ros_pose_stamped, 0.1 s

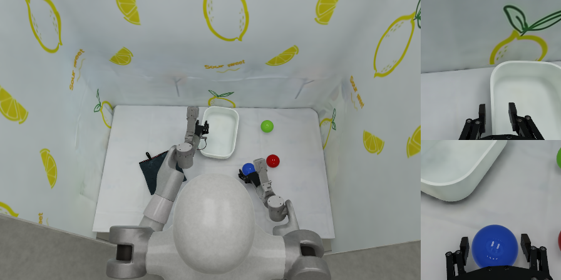R 374 -135 36, 76 32 -56, 39 -92 0, 69. L 559 82 97, 82 -17 -54, -12 -98 14, 31. Camera -43 8 1288, 40 2 -92, 5 -100 -1
right_pose: {position: {x: 0.3737, y: -0.1348, z: 0.0365}, orientation: {x: -0.865, y: -0.176, z: -0.461, w: 0.093}}
right_gripper: {position: 0.0694}
left_pose: {position: {x: 0.5586, y: 0.0824, z: 0.0970}, orientation: {x: 0.878, y: -0.019, z: 0.471, w: 0.088}}
left_gripper: {position: 0.0310}

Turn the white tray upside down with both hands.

right_pose: {position: {x: 0.3726, y: -0.1346, z: 0.0354}, orientation: {x: -0.866, y: -0.177, z: -0.459, w: 0.093}}
right_gripper: {position: 0.0706}
left_pose: {position: {x: 0.5586, y: 0.0820, z: 0.0969}, orientation: {x: 0.878, y: -0.020, z: 0.471, w: 0.088}}
left_gripper: {position: 0.0299}
